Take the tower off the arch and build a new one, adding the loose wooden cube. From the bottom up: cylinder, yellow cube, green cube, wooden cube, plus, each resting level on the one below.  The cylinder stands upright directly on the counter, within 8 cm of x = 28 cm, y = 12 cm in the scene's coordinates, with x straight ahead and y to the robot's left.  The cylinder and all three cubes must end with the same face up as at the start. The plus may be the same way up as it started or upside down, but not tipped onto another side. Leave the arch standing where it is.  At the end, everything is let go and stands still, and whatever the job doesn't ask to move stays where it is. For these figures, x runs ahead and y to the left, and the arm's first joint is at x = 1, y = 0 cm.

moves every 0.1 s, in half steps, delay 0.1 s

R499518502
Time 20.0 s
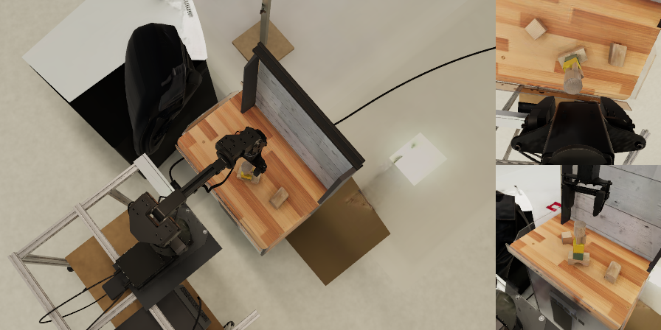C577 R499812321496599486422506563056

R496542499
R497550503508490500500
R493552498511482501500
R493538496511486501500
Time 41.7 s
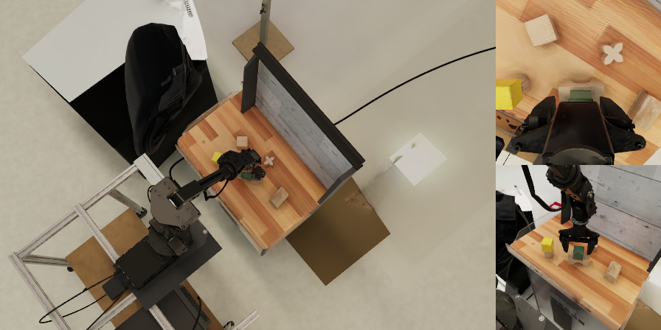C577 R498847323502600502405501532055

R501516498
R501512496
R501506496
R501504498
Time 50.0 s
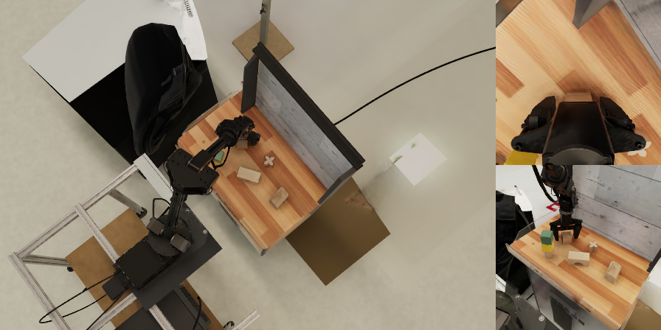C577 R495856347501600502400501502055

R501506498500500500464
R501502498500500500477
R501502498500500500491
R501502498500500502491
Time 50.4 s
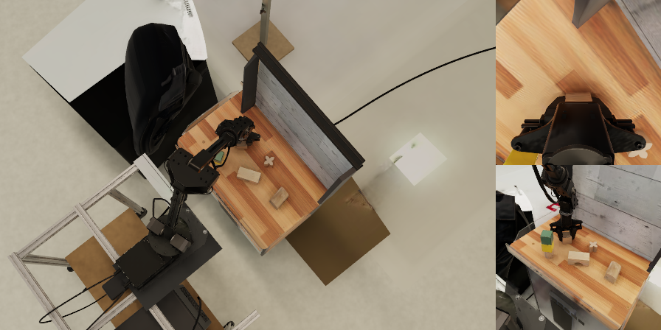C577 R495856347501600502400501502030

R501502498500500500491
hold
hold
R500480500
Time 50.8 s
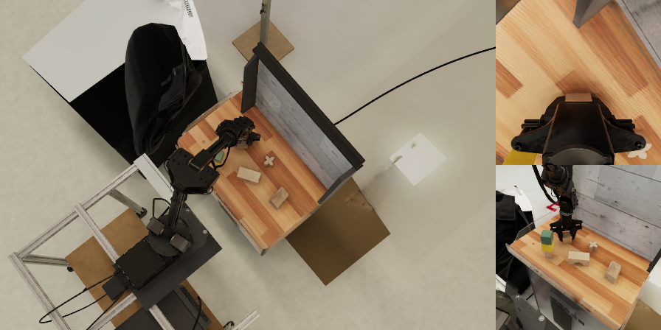C577 R495856347501600503400501501030

R500460500
R497434497500504500490
R495412497502510500490
R485400491503516497490
R475396483501522498490
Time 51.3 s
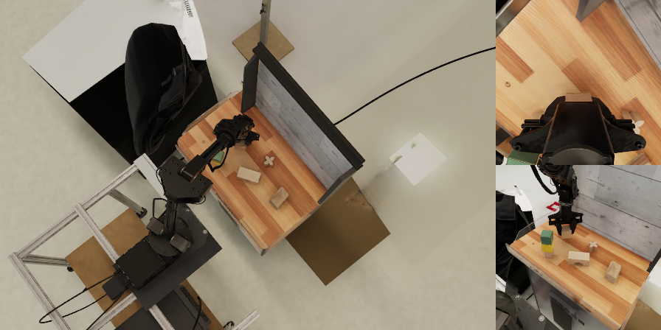C577 R493843344499600500400499507029

R461410475501524498490
R451430469503524497490
R447458468502520500490
R456476474502516500490
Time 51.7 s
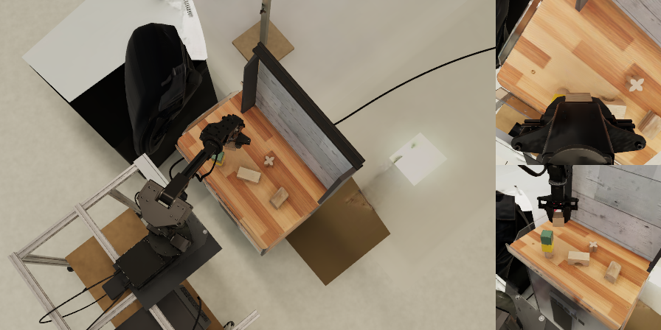C577 R486830338500600502403500525029

R466488480500512500490
R474498486500508498490
R479506489500506500490
R481508490500506500490
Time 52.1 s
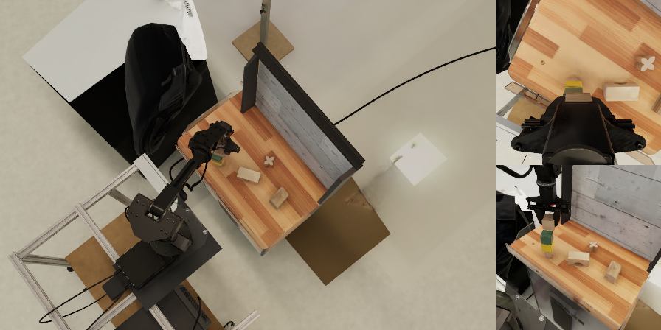C577 R480830334499600500406499533029

R486504495
R491506498
R497508503
R497510503
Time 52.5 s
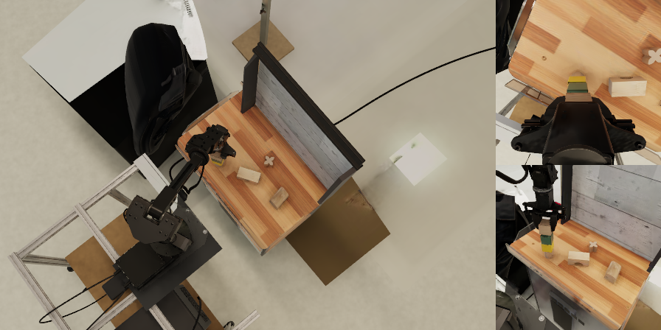C577 R479832333500600501406500535029

R496510501
R496506501
R497502503
R497500503
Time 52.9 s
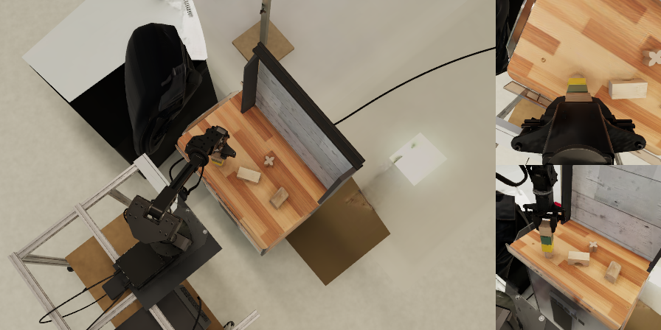C577 R479833333500600502406500535029

R497498503
R496500501
hold
hold
hold
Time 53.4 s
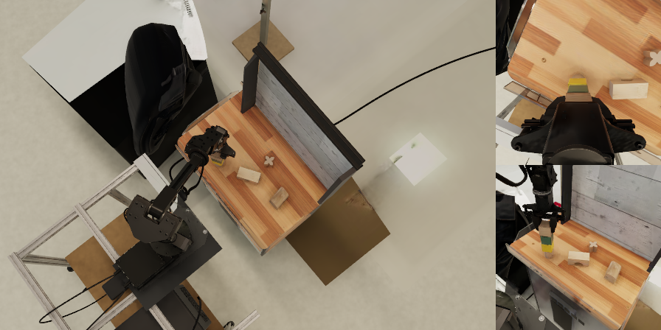C577 R479833333500600502406500534029

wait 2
R500502500
R500504500
R500504500500500500528
R500502500500500500528
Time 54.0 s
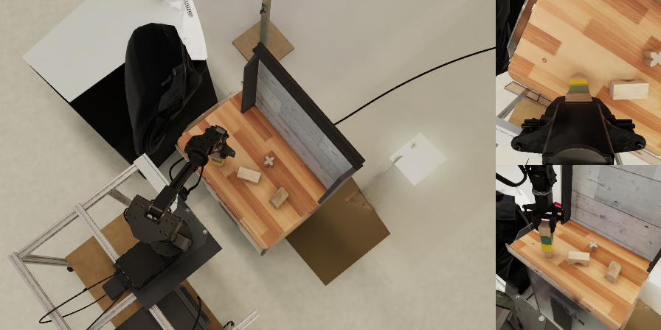C577 R479833334501600502406500534036

R500502500500500500519
hold
hold
hold
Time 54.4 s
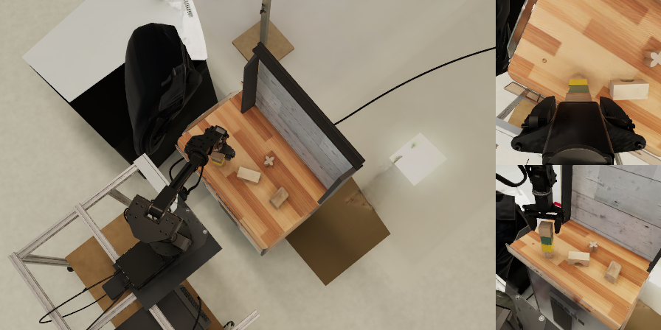C577 R479833334501600502406500534055

R500480500
R500458500
R518438500
R540424503504496499500
R562458499504496499500
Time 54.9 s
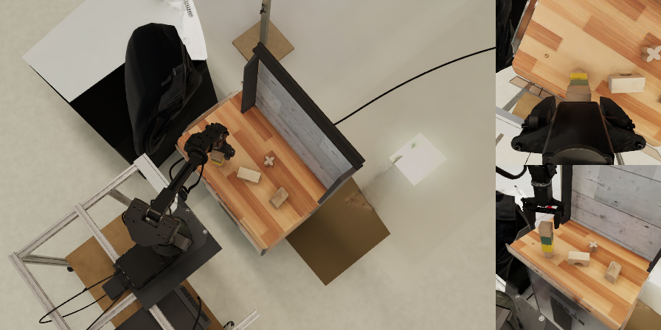C577 R481825333499600500406499534055

R574496498504496499500
R573514494500498500500
R567532496498496500500
R565542496
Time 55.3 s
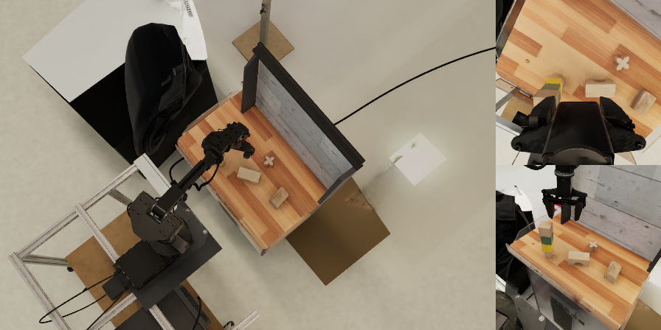C577 R494825333500600501404500529055

R561544497500496500500
R557550496498494500500
R555554497500494500500
R544546495500496502500
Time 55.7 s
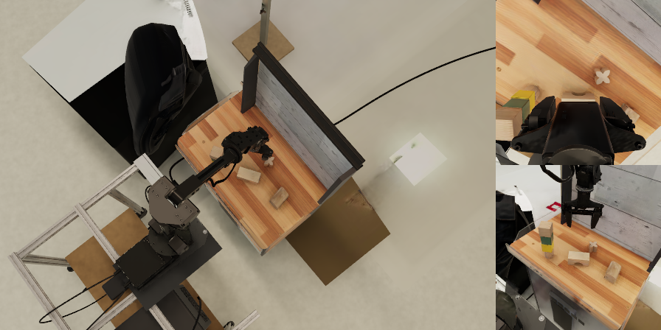C577 R505835333501600501403500525055

R534544496499496502500
R530540497500494500500
R524534498500494500500
R518528498500496500500
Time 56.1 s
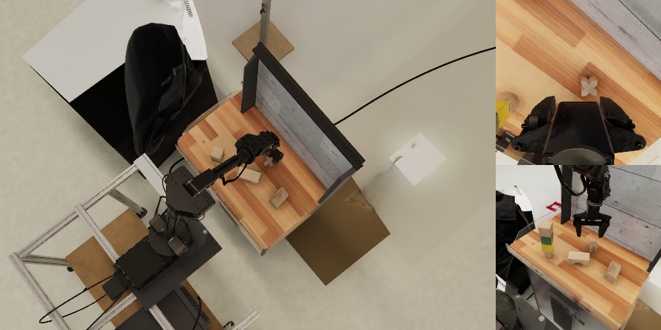C577 R510843332500600500402500522055

R514524499
R512522497
R512516497500496500500
R510508498
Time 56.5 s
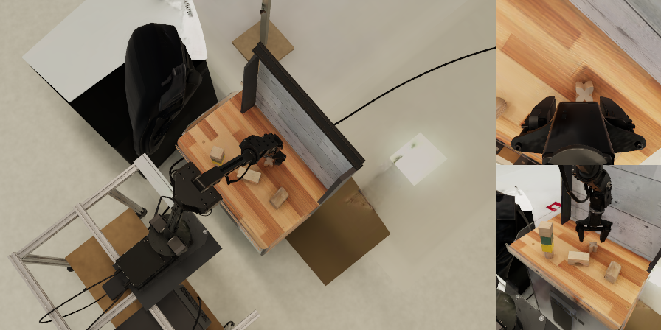C577 R512848332500600500402500520055

R508508500
R506510500
R506512499
R506514499
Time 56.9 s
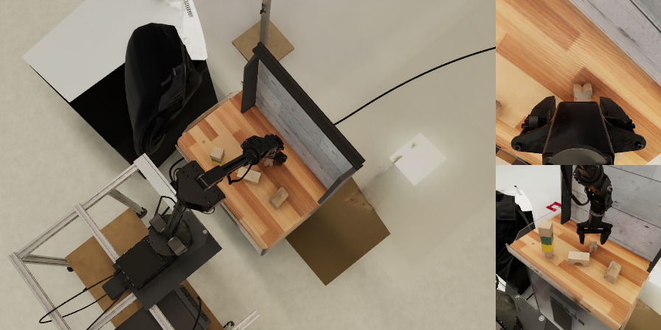C577 R512850333500600501402500520055

R506510499
R505504497
R505500497
R504500499
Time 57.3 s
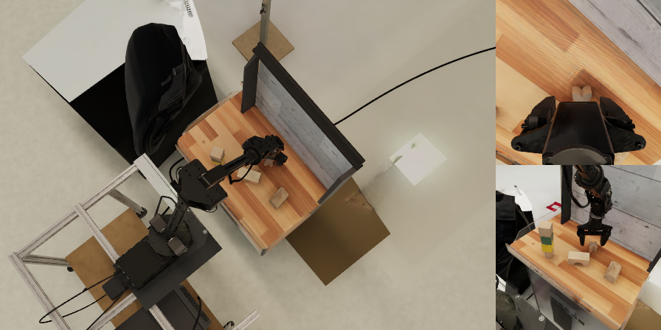C577 R512851333500600500402500519055

R504500499
R503498497
hold
R504500499
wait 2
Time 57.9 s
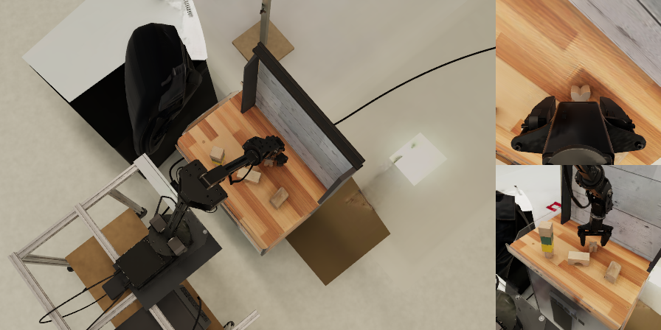C577 R513851332500600500402500519055

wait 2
R500510500
R500516500
R500518498
R500512498
R498512499
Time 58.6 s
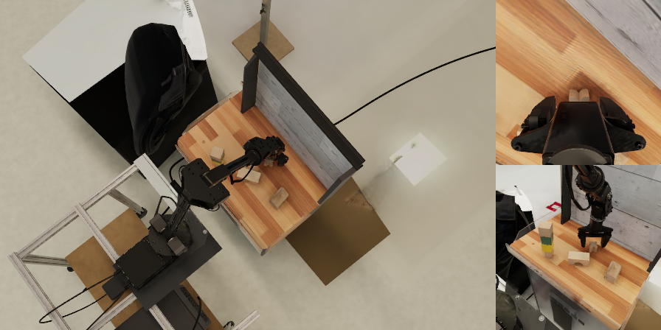C577 R513854333501600501402500519055

R500514498
R498516499
R498516499
R498512499500500502460
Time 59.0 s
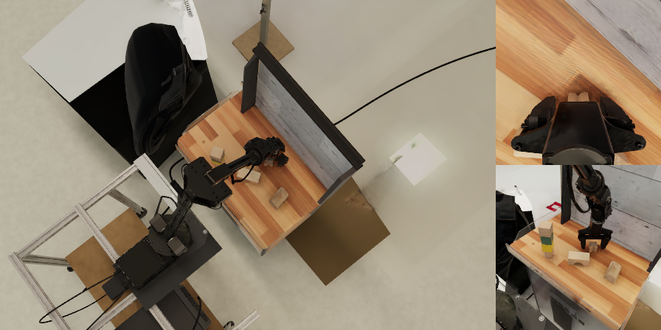C577 R514856333501600501402501519055

R498508499500500502460
R498502499500500500473
R498502499500500500491
R498502500500502500491
